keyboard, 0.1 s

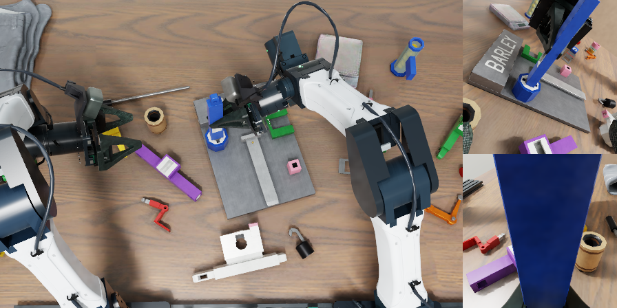R -33 799 344, -93 25 -29, -30 0 95, 16. L -189 785 317, 94 26 23, 33 -50 -80, 90. Camera 925, 0 95 33, 100 0 0

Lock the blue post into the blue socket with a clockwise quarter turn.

R> x16
